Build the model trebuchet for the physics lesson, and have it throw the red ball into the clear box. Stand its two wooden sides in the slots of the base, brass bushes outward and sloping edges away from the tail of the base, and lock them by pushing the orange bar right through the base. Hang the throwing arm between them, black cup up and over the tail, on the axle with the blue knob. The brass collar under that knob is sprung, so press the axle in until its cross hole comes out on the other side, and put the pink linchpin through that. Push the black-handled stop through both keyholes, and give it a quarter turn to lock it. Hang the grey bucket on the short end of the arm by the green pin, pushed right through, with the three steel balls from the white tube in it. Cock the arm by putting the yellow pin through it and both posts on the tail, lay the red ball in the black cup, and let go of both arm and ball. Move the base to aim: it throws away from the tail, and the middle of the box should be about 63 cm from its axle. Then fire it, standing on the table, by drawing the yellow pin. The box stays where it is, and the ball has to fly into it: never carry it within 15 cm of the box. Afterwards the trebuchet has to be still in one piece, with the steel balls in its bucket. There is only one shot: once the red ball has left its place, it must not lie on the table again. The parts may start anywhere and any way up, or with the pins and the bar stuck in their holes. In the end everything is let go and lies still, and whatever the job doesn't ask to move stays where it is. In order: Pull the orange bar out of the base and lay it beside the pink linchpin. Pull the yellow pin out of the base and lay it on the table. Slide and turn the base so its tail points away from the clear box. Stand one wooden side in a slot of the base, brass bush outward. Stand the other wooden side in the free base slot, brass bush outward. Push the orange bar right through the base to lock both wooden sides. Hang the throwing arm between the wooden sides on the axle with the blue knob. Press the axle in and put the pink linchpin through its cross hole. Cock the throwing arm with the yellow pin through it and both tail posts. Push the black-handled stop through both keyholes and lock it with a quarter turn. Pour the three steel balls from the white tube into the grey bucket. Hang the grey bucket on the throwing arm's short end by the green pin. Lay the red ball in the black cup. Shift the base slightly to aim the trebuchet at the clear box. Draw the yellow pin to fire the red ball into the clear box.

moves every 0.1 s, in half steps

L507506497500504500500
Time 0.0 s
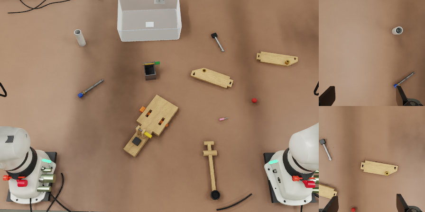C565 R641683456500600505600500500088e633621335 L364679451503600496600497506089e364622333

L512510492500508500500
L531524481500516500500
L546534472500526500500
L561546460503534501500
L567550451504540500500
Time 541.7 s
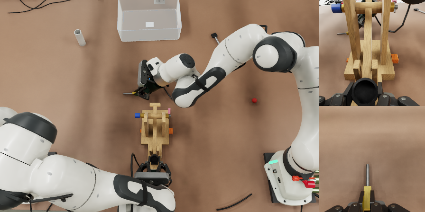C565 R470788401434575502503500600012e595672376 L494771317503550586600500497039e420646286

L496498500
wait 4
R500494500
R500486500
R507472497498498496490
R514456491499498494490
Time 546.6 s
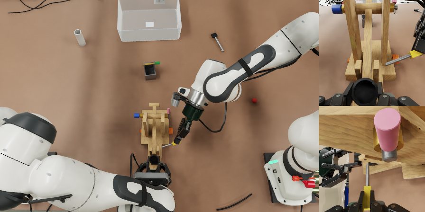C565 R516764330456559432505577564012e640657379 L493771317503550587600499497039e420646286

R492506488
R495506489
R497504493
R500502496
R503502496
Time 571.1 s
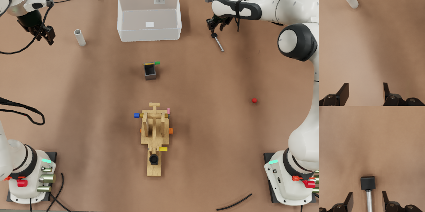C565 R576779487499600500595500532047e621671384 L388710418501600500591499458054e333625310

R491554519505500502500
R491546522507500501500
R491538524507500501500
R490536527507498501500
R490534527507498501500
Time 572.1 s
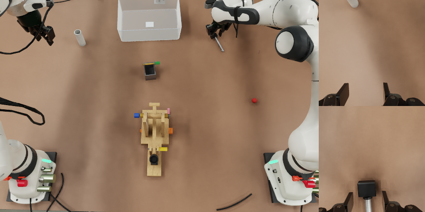C565 R576787486498600499595502532047e621675386 L388710418500600499591499458054e333625310

R489518529508498498500
R489516529508498498500
R489516529508498498500
R491516528508500498500
R492516526508500498500
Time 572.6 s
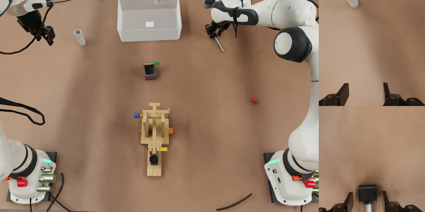C565 R576788488498600501595501532047e620676386 L388710418500600499591499458054e333625310

R495512518
R499506512
R501500506
R501496502
hold
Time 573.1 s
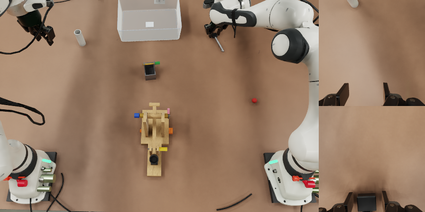C565 R575790490499600503595500532047e620679387 L388710418500600499591499458054e333625310

R500498496
R500498496
R500498496
R500498496
R500498496
R500498496
R502498495
R502498495
R503498492498498501500
R503498488498496501500
R506498484498494501500
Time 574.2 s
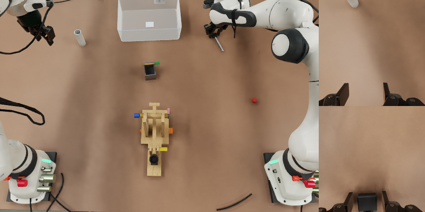C565 R575790490499600503595500532047e620679387 L388710418500600499591499458054e333625310

R506496484498494501500
R508494483498494501500
R507494486498494501500
R507494488499494503500
R506494490
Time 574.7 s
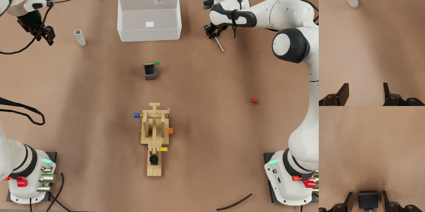C565 R575790489499600503595500533047e620677386 L388710418500600499591499458054e333625310

R506494490
R506494490
R505494491
R502496495
R499496498
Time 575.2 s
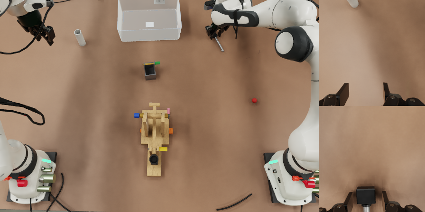C565 R576789488498600503594500535047e621676386 L388710418500600499591499458054e333625310

R496498500
R496500500
R496502502
hold
hold
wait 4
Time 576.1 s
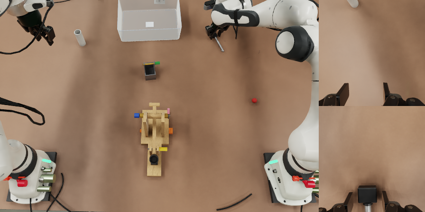C565 R576789487498600503594501535047e621675386 L388710418500600499591499458054e333625310

R499502503500502500460
R499502503500502500460
R499502503500502500460
R499502503500502500465
R499502503500502500471
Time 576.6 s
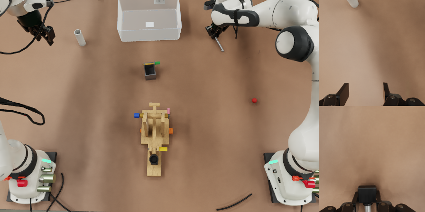C565 R576789487498600503594501535028e621675386 L388710418500600499591499458054e333625310

R499502503500502500471
R499502503500502500471
hold
hold
hold
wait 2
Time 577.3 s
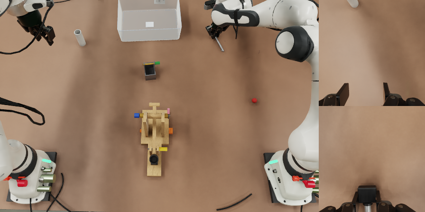C565 R576789488498600503594501534028e621675386 L388710418500600499591499458054e333625310

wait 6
R501494497
R501488497
R496476491
R492466484
R482456462502504499490
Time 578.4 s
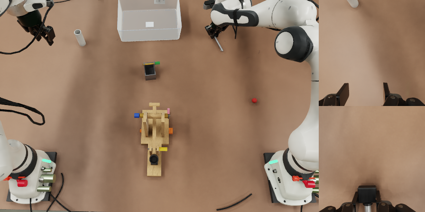C565 R575789488498600503594501534028e621675386 L388710418500600499591499458054e333625310

R472448440503508501490
R463454416504508500490
R461460399504510500490
R468468394506508499490
R470476388506510499490
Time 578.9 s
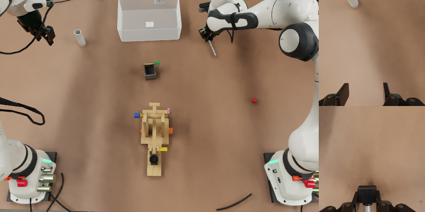C565 R566785479496600505596502528028e620666382 L388710418500600499591499458054e333625310

R473478387508510498490
R475480386508510498490
R491478411507506497490
R495478414508504494490
R493480415511506495490
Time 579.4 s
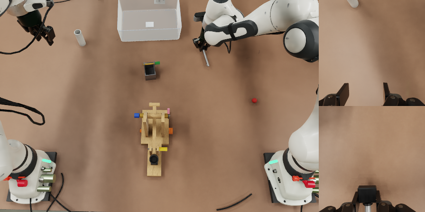C565 R557785462495600508598503520028e617655376 L388710418500600499591499458054e333625310

R484482406511506495490
R492482422509504496490e481438449
R490480418509504496490e477438447
R487478416511506495490
R479480404510508498490
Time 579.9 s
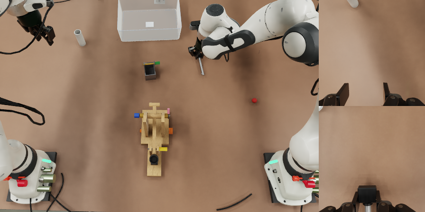C565 R550786450496599512599502515028e612649371 L388710418500600499591499458054e333625310

R488480422507506497490
R489480419509504496490
R489480419510506498490
R482482409512506497490
R491482425510504498490
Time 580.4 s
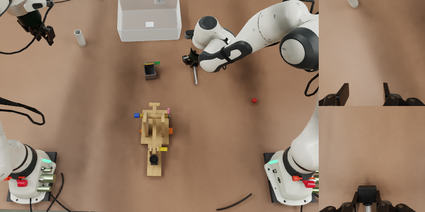C565 R543786437497599515600502508028e607644365 L388710418500600499591499458054e333625310

R489482421510504498490
R487482420510506498490
R485484416510506498490
R493484433508502498490
R495486438508502498490
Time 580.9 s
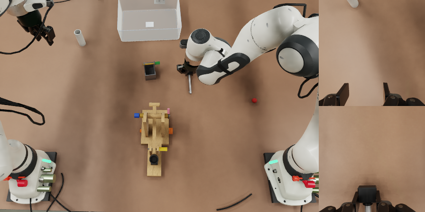C565 R537786426499598518600501503028e602641359 L388710418500600499591499458054e333625310

R501488446506502499490
R503492450506500499490
R504492452506500499490
R505496458506498499490
R507498463
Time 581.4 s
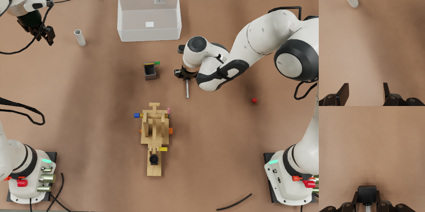C565 R534787420499598520600501500028e599640356 L388710418500600499591499458054e333625310

R509500467
R511498473
R513502476
R513506481
R513506481
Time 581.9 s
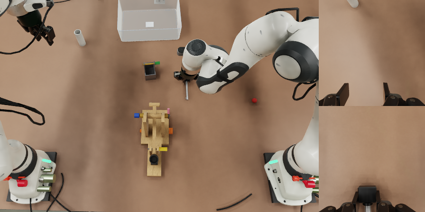C565 R534788418500598521600501500028e598641355 L388710418500600499591499458054e333625310

R513508481
R511506481
R512506483
R512506483
R510504484
R509504482
R509504482
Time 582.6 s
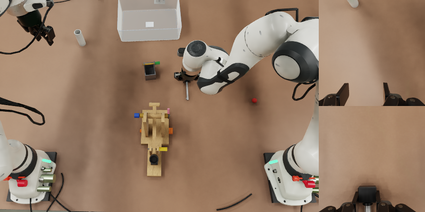C565 R534789418500598522600500500028e598641355 L388710418500600499591499458054e333625310

R510502484
R508500489
R508500489
R508500489
R507500492
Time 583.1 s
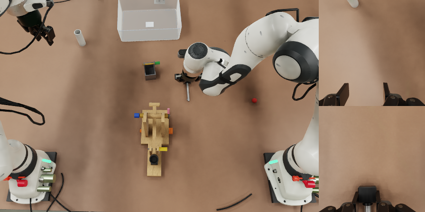C565 R534789416499597522600501502028e598640355 L388710418500600499591499458054e333625310

R506500495
R504500498
hold
hold
hold
R501500502500502500518
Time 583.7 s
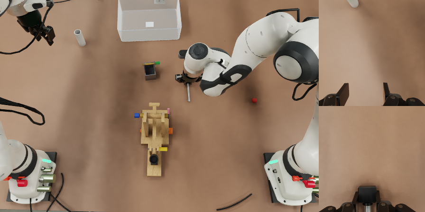C565 R535789416499597522600500502028e599640355 L388710418500600499591499458054e333625310

R501500502500502500518
R501500502500502500518
R497498504500500500512
R496496506
R494494507
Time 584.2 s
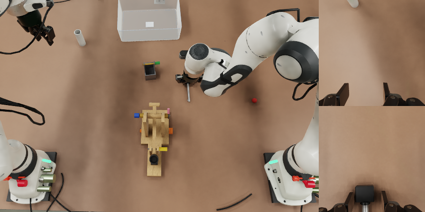C565 R536790415500598522600500501046e599640355 L388710418500600499591499458054e333625310

R492494506
R492494506
R494496505
R495498504
hold
hold
